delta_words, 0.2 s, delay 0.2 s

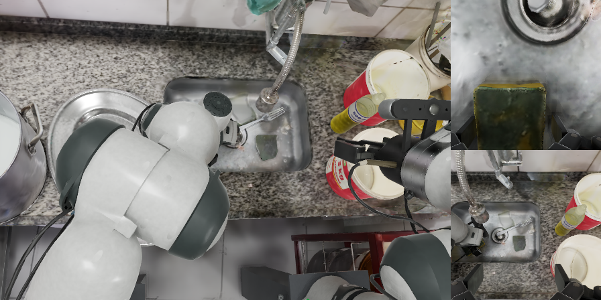R 348 577 176, -1 89 46, 100 0 4, 89. L 73 1079 277, -7 100 -6, 64 0 -77, 89. Camera 1084, 15 96 25, 99 -16 0

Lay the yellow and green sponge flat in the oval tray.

L right 1 down 1 away 5 tipaway 0
